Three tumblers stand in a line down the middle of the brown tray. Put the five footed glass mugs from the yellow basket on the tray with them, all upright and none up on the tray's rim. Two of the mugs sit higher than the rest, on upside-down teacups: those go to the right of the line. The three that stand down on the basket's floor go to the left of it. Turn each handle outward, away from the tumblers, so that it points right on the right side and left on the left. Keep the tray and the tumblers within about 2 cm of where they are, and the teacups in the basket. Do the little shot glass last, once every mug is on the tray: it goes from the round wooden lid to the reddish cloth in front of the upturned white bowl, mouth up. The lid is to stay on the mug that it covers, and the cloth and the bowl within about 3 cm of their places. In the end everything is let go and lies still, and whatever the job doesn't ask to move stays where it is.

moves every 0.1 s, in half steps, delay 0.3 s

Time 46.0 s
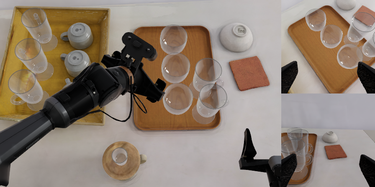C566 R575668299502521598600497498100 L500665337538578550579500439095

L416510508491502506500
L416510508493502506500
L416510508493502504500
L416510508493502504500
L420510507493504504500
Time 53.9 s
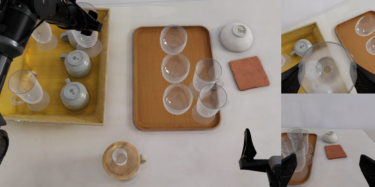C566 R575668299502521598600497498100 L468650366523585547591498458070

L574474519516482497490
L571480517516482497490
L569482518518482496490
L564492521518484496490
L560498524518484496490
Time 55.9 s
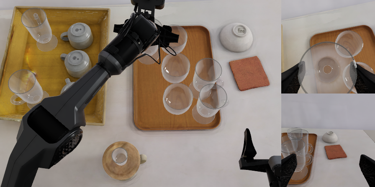C566 R575668299502521598600497498100 L506673371511582557598501480070

L500444516515498495490
L500444516515500495490
L499446515515500495490
L498454511514500497490
L498462509511500495490
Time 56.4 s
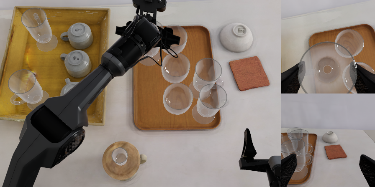C566 R575668299502521598600497498100 L506674371510581557598501481070

L499474504507500496490
L500488502
hold
L500508498
L500508498
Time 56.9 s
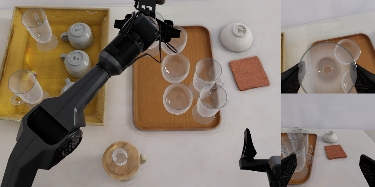C566 R575668299502521598600497498100 L506667373512577563598500481070

L500508498
L500506498
L500504500
hold
hold
L502512502496500501490
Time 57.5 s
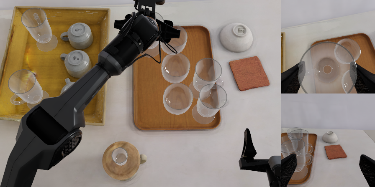C566 R575668299502521598600497498100 L506668373512578562598501481070

L503524503
L504552507488500503490
L505578511484500503490
L503586512482500504490
L497584507484500503490
L493574504490498502490
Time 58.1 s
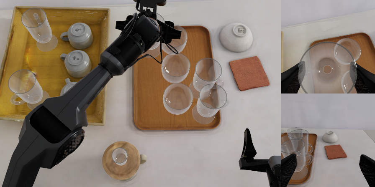C566 R575668299502521598600497498100 L508673374512579560598500480070

L493554504
L497544505
L495530505
L495524505
L493516506500498500514
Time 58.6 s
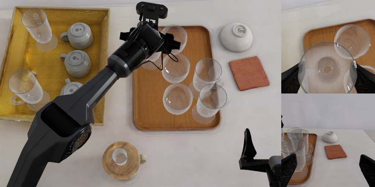C566 R575668299502521598600497498100 L508688374511583555598501480070

L492516502498498500514
L490516500497498503510
L487524497495498503500
L487530495493498506500
L487532495491498506500
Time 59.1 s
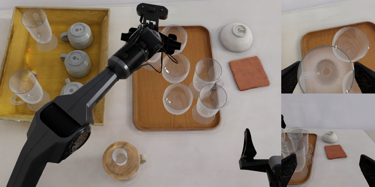C566 R575668299502521598600497498100 L509687375513581558598499479083

L486516493493496504500
L487504487493498504500
L487478476495498503500
L489452468495498503500
L463426473496504501508
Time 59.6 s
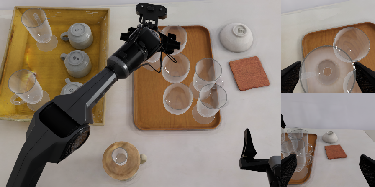C566 R575668299502521598600497498100 L508688375512581557598500480083

L438416479498512498508
L422432490498518498510
L413456505500518498506
L419476512500518500500
L424488510500518500500
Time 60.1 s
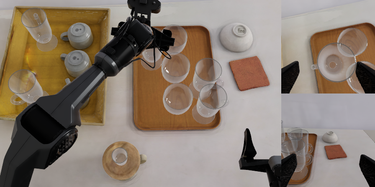C566 R575668299502521598600497498100 L500673372514582556597500476093

L426490510502518500500
L426490510502516498500
L425490512503516497500
L423492513503516497500
L425494512503516497500
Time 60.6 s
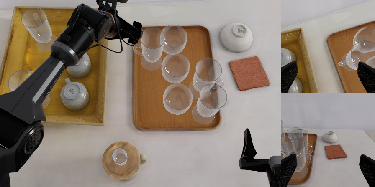C566 R575668299502521598600497498100 L481669375519581555594500467095

L423494513505516497500
L423494511505516497500
L424492510507516496500
L424494510507514496500
L424494510507514494500
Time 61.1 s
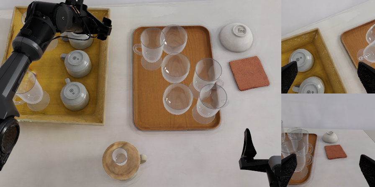C566 R575668299502521598600497498100 L463668378525580555591500458095

L424494510507514494500
L424498508507516494500
L425502504507518494500
L429506503505518493500
L429512503505518493500
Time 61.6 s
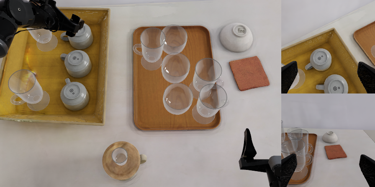C566 R575668299502521598600497498100 L445666381531576558587502451095

L429518505504518491500
L432516507506518490500
L458510505504514491500
L468512503504514491500
L474514504504514491500
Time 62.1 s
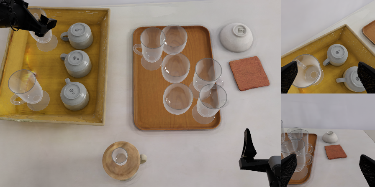C566 R575668299502521598600497498100 L427667383538572559583502444095

L474516504504514491500
L474516504504512491500
L482514502502512491500
L488510503503510493500
L494508501503510493500
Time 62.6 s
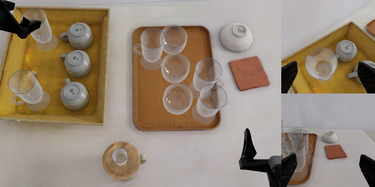C566 R575668299502521598600497498100 L418669384543568559580502440095

L498508500502508491500
L498510500502508491500
L496512501500508492500
L498510502500508492500
L504506501501506494500
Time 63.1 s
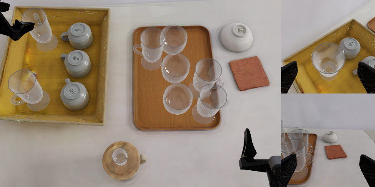C566 R575668299502521598600497498100 L414671384546567559578502437095

L508502498501506494500
L510502500501506494500
L510502498501504494500
L510502500501504494500
L508502498499504494500
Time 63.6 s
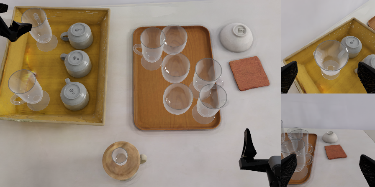C566 R575668299502521598600497498100 L412672385547566558577502436095

L506504499
hold
hold
hold
hold
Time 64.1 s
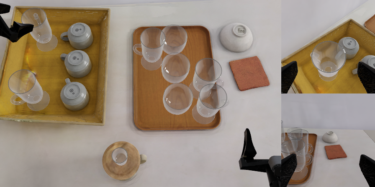C566 R575668299502521598600497498100 L414673384550565557575500434095

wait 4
L508518510500510500500
L517536523500520502500
L527552529500524500500
L537560531500522500500
L539554526500516502500
L538546522500510502500
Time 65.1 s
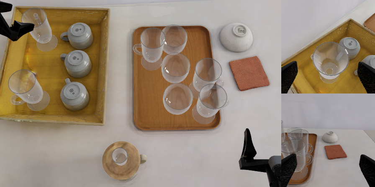C566 R575668299502521598600497498100 L414676388554564554571500430095

L531532518
L524522515
L515510513504500501460
L508504510504500501460
L504500509504500501471
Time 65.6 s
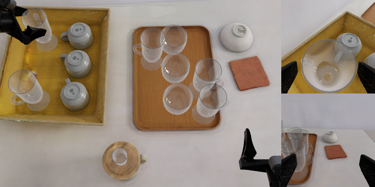C566 R575668299502521598600497498100 L420686391558565548565498424095

L504500507502500502483
L504500507502500502483
L503500505502500502483
L505484505
L503466503
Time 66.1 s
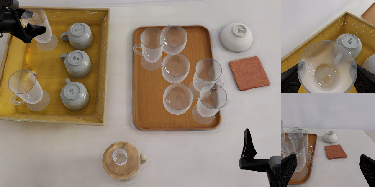C566 R575668299502521598600497498100 L421687391559565549565498424070

L508428500500494502490
L516390497500490502490
L533356491500484500490
L548334487502480500490
L561332480500476500490
